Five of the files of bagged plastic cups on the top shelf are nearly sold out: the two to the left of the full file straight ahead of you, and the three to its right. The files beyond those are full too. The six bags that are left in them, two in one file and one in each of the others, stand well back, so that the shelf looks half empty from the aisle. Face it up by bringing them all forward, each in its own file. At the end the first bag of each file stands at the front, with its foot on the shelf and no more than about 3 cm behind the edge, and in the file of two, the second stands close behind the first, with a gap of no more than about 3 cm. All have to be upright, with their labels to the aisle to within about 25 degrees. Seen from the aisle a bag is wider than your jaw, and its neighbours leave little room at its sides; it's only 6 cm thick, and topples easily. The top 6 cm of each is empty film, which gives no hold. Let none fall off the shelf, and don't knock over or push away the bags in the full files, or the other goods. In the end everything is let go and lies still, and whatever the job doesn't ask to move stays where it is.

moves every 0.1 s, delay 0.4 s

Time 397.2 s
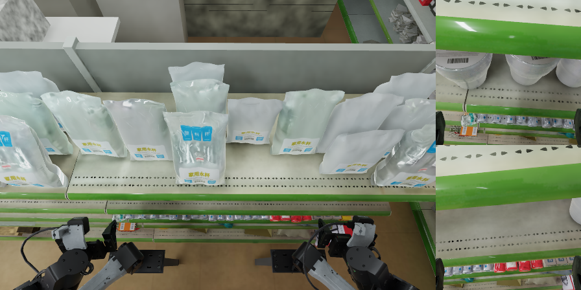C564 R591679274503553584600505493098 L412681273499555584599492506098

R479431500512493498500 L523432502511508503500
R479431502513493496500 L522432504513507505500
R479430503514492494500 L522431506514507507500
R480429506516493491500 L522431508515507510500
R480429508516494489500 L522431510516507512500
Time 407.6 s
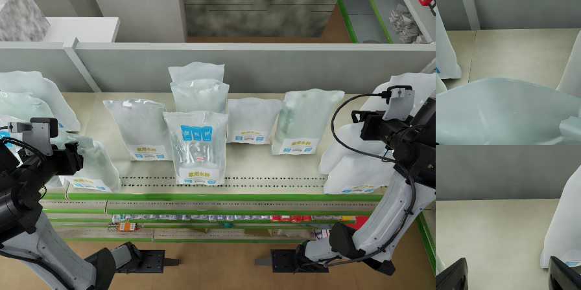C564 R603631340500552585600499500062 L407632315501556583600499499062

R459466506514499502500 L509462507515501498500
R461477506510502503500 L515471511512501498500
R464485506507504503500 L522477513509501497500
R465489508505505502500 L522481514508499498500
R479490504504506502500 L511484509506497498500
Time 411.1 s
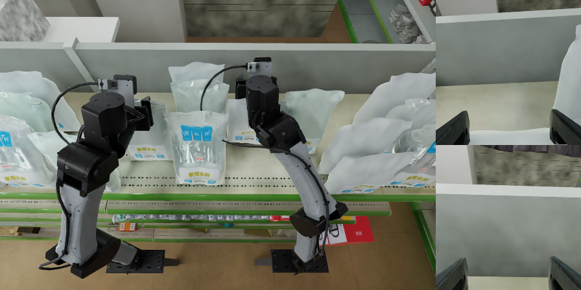C564 R526630370502523597600494499062 L446624343500541591600503499062

R495506501498500504500 L503496502501499496500
R495502500499499505500 L503495501501500496500
R496499499500499505500 L503495501501500496500
R496498499500499505500 L504494502502500496500
R496497499500499504500 L505493502503500496500
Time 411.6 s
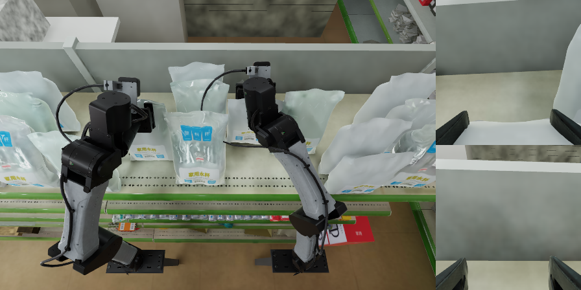C564 R527635369503531595600494498062 L447628343499547588600504499062

R496496499501499504500 L504492502503500496500
R495496501501499503500 L504493502503500496500
R495496501501499503500 L504493502503500496500
R495496501502499504500 L504493502503500496500
R496496500502499503500 L502494501502500498500
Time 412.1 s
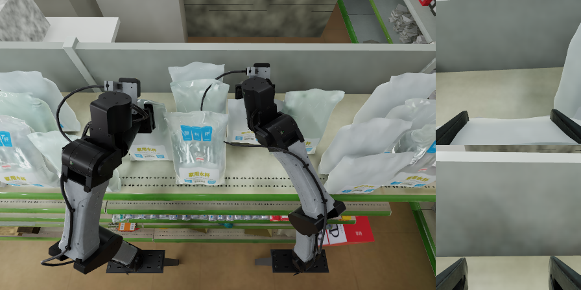C564 R527637369504533594600495498062 L446629343498548588600504500062

R497497499 L502496501
R498499498 L501497501
R499499498
R500498498
R501497498
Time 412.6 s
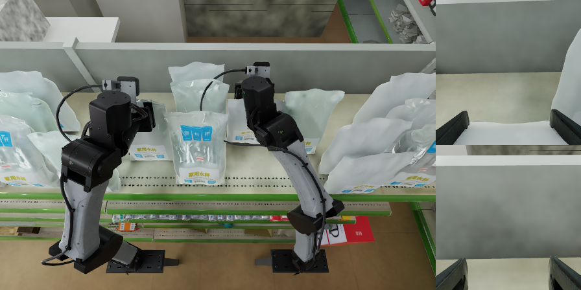C564 R526636370503533595600497498062 L447628344499546589600501501062

R502497497
R502496497
R503503496497499500500 L502506498497504500500
R504510494494499500500 L503511497494507500500
R504517493492499501500 L503521495494507500500
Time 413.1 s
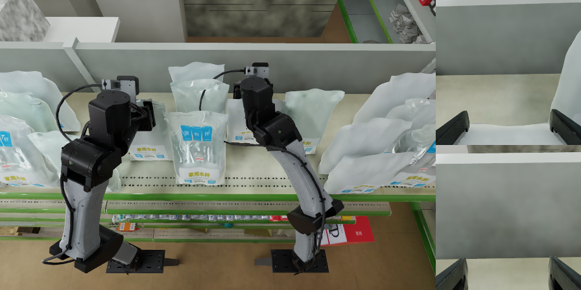C564 R525637370502533595600498499062 L447627344499546589600501501062

R503524494491500500500 L500527493495505501500
R502529496489500500500 L498529490497502501500
R501533498488500499500 L496532487495502502500
R499531501489500499500 L497532492493501503500
R499528503491500498500 L499531497491501504500
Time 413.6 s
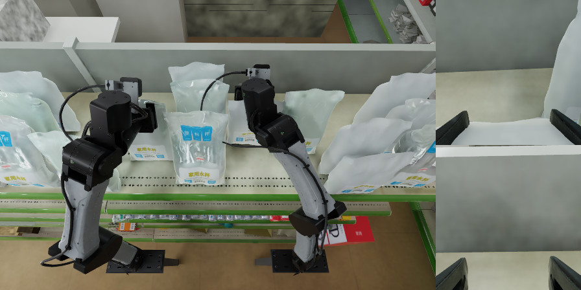C564 R526638368501535594600499500062 L449630344504547588600499496062

R498526505492500498500 L500530500490500504500
R498526505492500498500 L500529501490500504500
R497527501492500498500 L500529497490500504500
R496529497491500498500 L499530494490499504500
R495528489491500498500 L499529486489499504500
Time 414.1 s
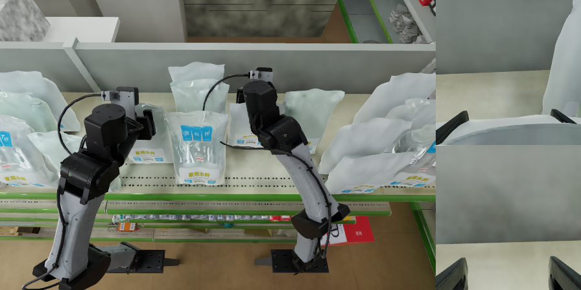C564 R527639365501539592600501499062 L448631341506542590600498494062

R492528483491500498500 L499529480488498504500
R489529477490500498500 L499529474487498503500
R488530474489500498500 L500530472487497503500
R488530473488500497500 L500530471486497503500
R488530473488501497500 L500529471486497503500
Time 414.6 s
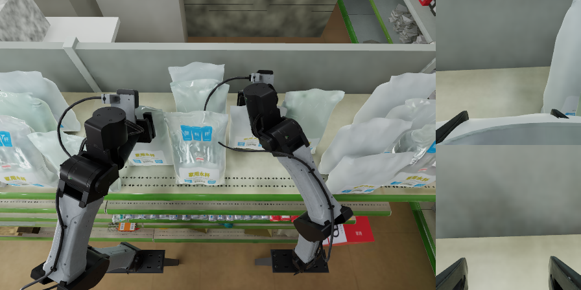C564 R528640362500541591600501499062 L448632338506543590600498495062

R489529474489501498500 L500529472486497503500
R490529474489500498500 L501528472487497502500
R490528473490500498500 L502526476488498502500
R490527472491500498500 L502524480489498502500
R490527472492500498500 L503509485491499502500
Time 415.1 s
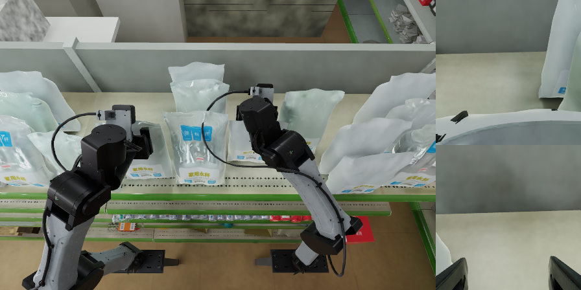C564 R527641350501546589600501499062 L447632326503547588600499497062

R491527471492500498500 L503494488493500502500
R491527471492500497500 L504491495499500501500
R490526471492500497500 L504490501505500500500
R490524477493500497500 L501482500509500500500
R489522483493500498500 L496469498512499500500
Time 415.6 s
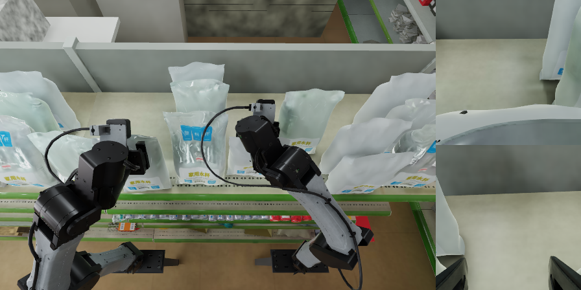C564 R526641337500548588600501499062 L446632316501552585600499500062

R489511489493500498500 L492459496515498500500
R489499491493499498500 L490455494517497500500
R487488497499498499500 L486462486517497501500
R486478502506498500500 L483468478518496502500
R491465503513499500500 L476478476515496502500
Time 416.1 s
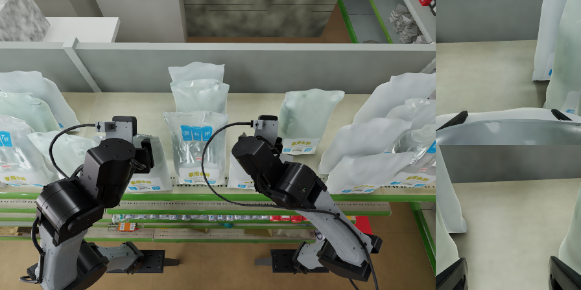C564 R527641325502549587600500498062 L450628316503549587600499497062

R498454503519500499500 L468485477513494502500
R504455504519502498500 L470490484509494502500
R510452503519503496500 L471495488505495502505
R514446502520504497500 L470497492502496502505
R515443502521504498500 L470498492500497501500
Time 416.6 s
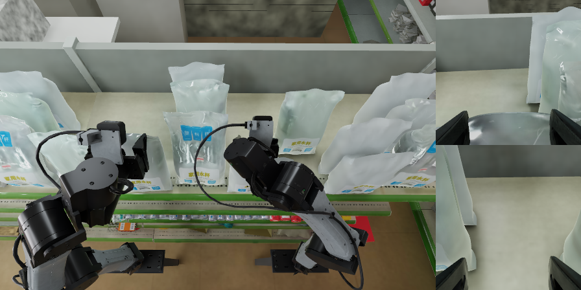C564 R522637323499549587600500501062 L449616311505531595600499495062

R527454507516504496500 L471498488500499501506
R540463511511504495500 L473499484500501501506
R548469515508503495500 L474498482500502500500
R547478517504501496500 L476499479500502500507
R542488518501499496500 L481499478500504500507
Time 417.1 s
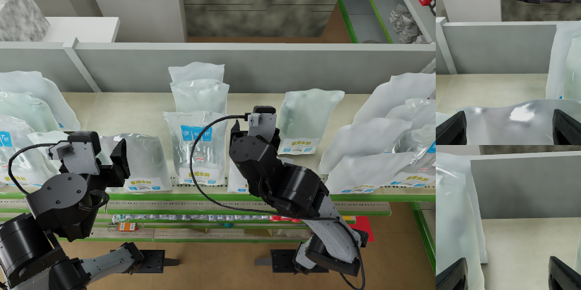C564 R521621325497529596600502502062 L439615307499527596600500501067

R537494520499498497500 L483497476501504500500
R524495514499497498500 L490497481501505500500
R523493514500496499500 L493496475502505500509
R528491515501496500500 L493496468503505500509
R536489518502497500500 L488495462504503500500
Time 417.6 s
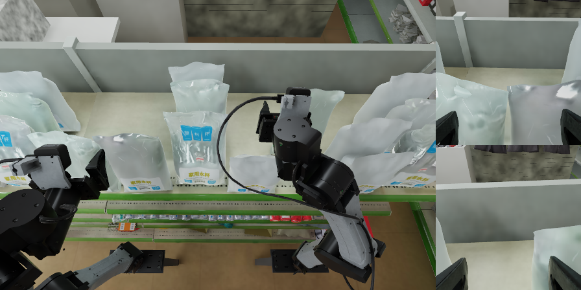C564 R539614333504523597600500496062 L427616299496528596600499504078

R524488511503496500500 L489493469505502500500
R522491511501495500500 L495493470505503500506
R524495512500496500500 L499496472504503501506
R528497514499497500500 L500497471503503501500
R520500514498497499500 L503495472504505501500
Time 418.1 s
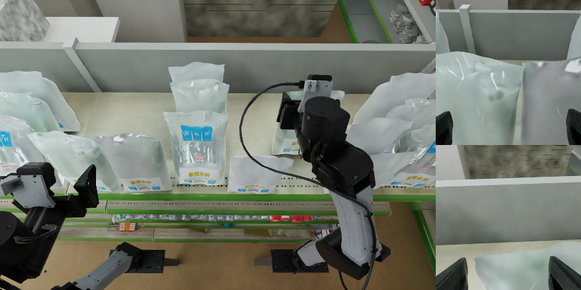C564 R552616342504528596600499496062 L423617290498529596600498503087

R510505511497496499500 L505494475505504501507
R503507508497497499500 L504495477505502502507
R502508504496498499500 L505496478504503502500
R503510504496499498500 L506496480504504502500
R504507506497500499500 L505496482504503502500
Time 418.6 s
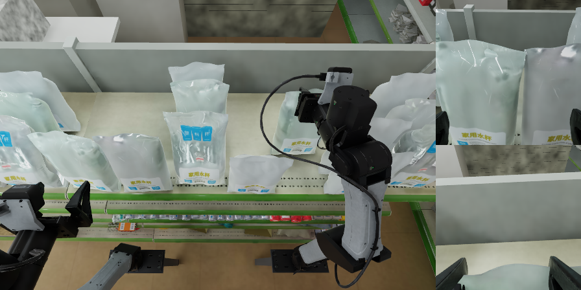C564 R562618347503533594600500497062 L422617282499528596600498502094

R505506505498500499500 L503496483504501502500
R505506506498500498500 L503496483504501502500
R505507506498501498500 L503496483504501502500
R504506505498501499500 L503496483504501502500
R504505505 L502495485504501501500
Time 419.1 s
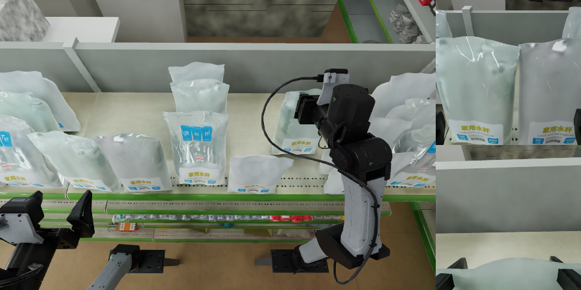C564 R562622347500540592600500500062 L423617278500527596600498501098

R505501504 L501495487504501501500
R505501505 L501496489503500501500
R504501505 L500497490503500501500
R504500504 L500496490503500501500
R504497503 L500496491503500501500
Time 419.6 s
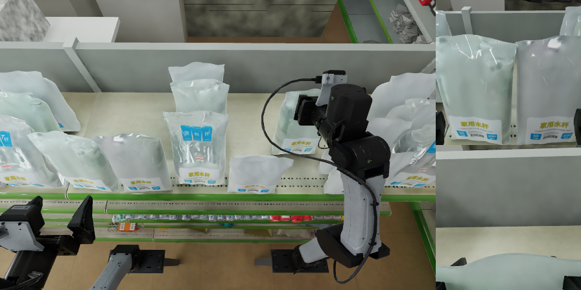C564 R563624347500543590600500500062 L424617275500526597600499500098

R504497503 L500497492503500501500
R502497503 L500498494
R501497502 L500499498
R501496501
R501495500
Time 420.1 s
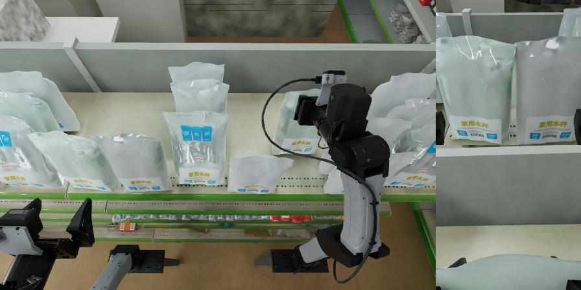C564 R563625348500544590600500500062 L424616274500525597600499500098

R501495499
R501497500
hold
hold
hold
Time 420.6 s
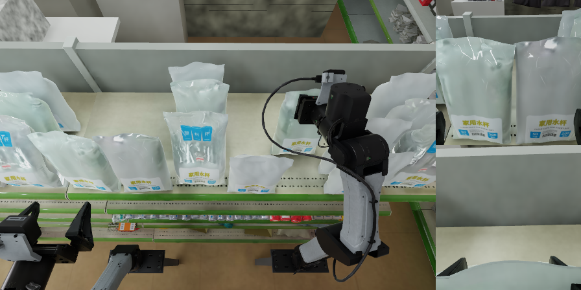C564 R563625349500543590600500500062 L424616272500523597600500500098

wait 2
R498508501496496499500
R496515503493493499500
R495524499493493499500
R493528495495494500500
R494529489496496500500
R496528483496497500500
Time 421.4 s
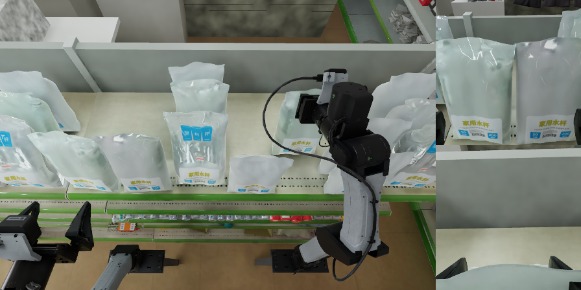C564 R564625349501544590600499500062 L424616272500523597600500500098

R496528488494497500500
R496528495492498499500
R495527498490498499500
R495527499490498499500
R496527495490498499500
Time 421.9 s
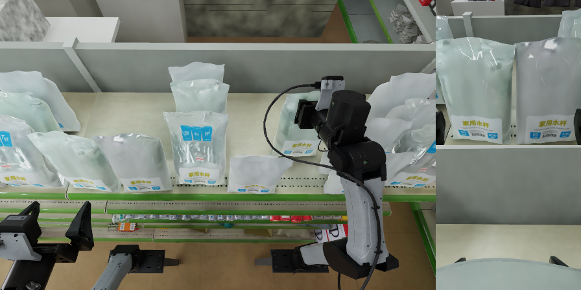C564 R564629348498541591600499503062 L424616273500523597600500500098

R495528491490498499500
R496527484490499499500
R496526477489500499500
R496526471488500499500
R496527469487501500500
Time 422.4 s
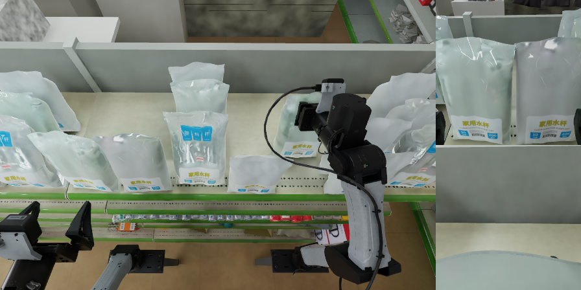C564 R564630347497541591600499503062 L424616273500523597600500500098

R497527469487502500500
R497527470486502500500
R498526470487503500500
R498525470488503500500
R497525469489503500500
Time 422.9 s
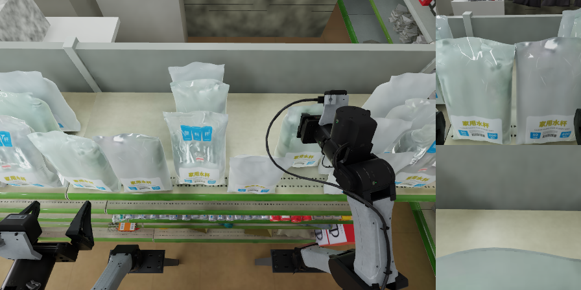C564 R564631337497544590600499504062 L424616273500523597600500500098

R498524468490503500500
R498522473491503500500
R499520479491502499500
R498506486491502499500
R498491489491501499500
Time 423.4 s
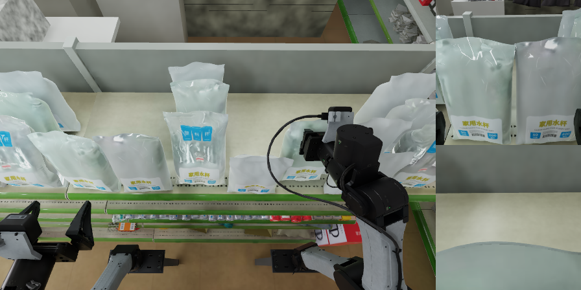C564 R564631324499547588600499501062 L424616273500523597600500500098

R497484494498501500500
R496480501507501501500
R499467499515501502500
R504451494521502502500
R509448479524502501500
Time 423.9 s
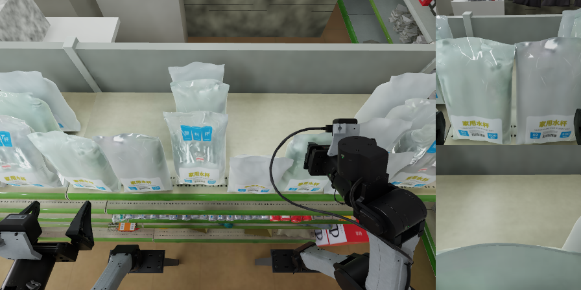C564 R565630316501555583600497500062 L424616273500523597600500500098

R513453467525502500500
R525471460519503499500
R538484459514505499500
R540493462508505499513
R535498464504503499513
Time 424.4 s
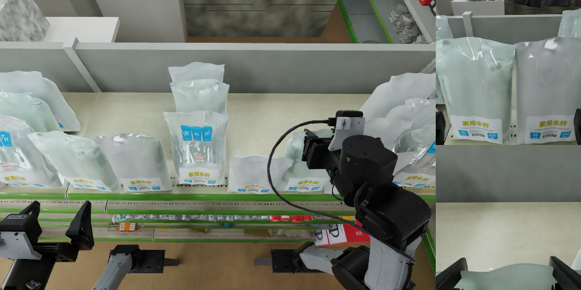C564 R561618316498539592600500503062 L424616273500523597600500500098

R527500468501500499507
R516503465500497499510
R504503462500492500510
R499499463502491500505
R502493462505495501508
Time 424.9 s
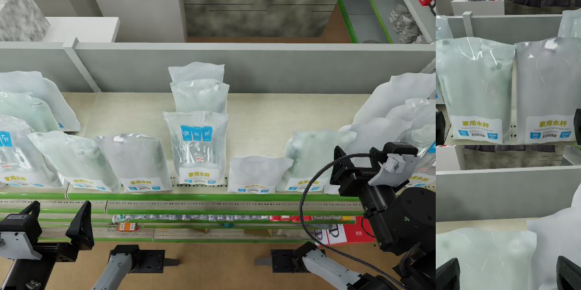C564 R577612300506523597600500494074 L424616273500523597600500500098

R505492464505499501508
R500494466504498501500
R494494475504495501500
R491495479504494501507
R492496480504495501507
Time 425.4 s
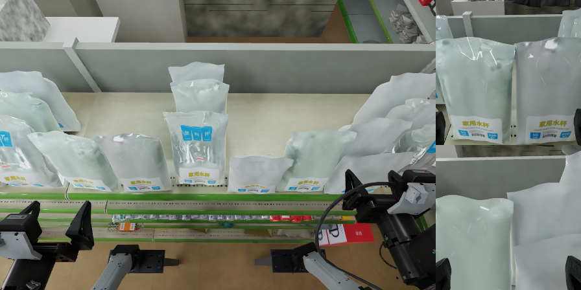C564 R582615287504526597600499496089 L424616273500523597600500500098

R493496479504496500500
R493495479504497500500
R494495480504497500500
R493495482504497500500
R494495482504497500500
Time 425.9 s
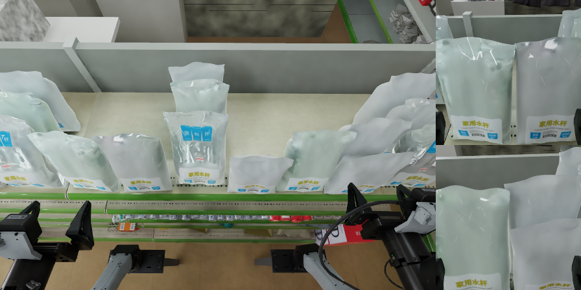C564 R582615281503525597600499497097 L424616273500523597600500500098

R494495482504498500500
R495495485504498500500
R496496487504498500500
R497496489504498500500
R498496490503498500500
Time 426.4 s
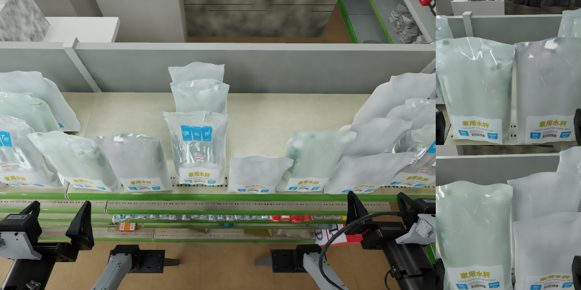C564 R581615277503525597600499497097 L424616273500523597600500500098

R498497491503498500500
R498497492503499501500
R498497493
R498498496
hold
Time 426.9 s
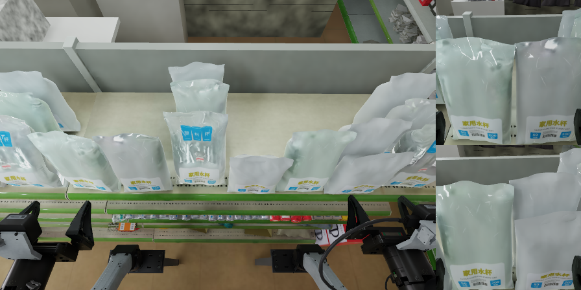C564 R580615275502524597600499498097 L424616273500523597600500500098

hold
hold
hold
hold
hold
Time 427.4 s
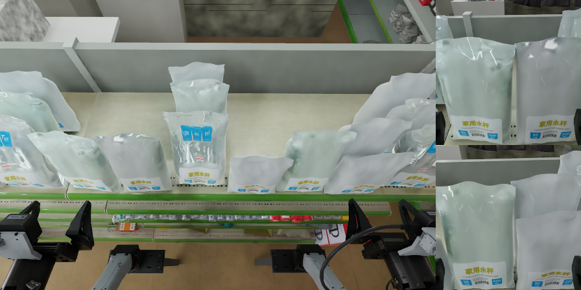C564 R580614273501522598600499499097 L424616273500523597600500500098

hold
hold
hold
hold
hold
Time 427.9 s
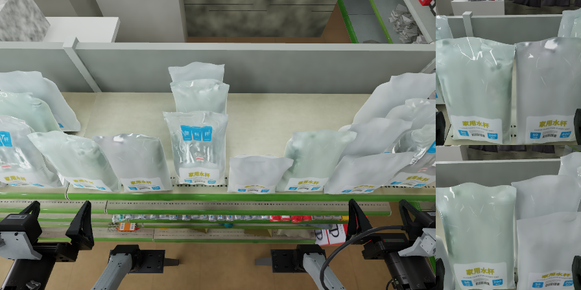C564 R580614273501521598600499499097 L424616273500523597600500500098

hold
hold
hold
hold
hold
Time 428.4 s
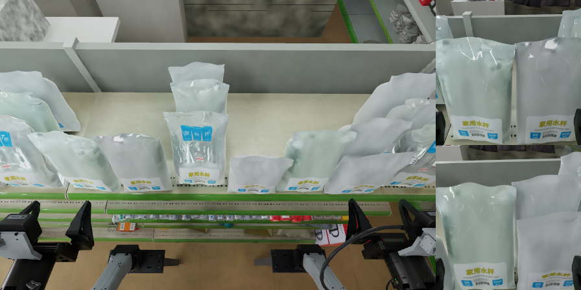C564 R580614273501521598600499499097 L424616273500523597600500500098

hold
hold
hold
hold
hold
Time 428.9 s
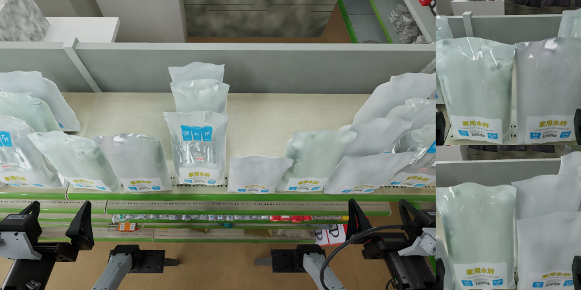C564 R580614273501521598600500499097 L424616273500523597600500500098

done
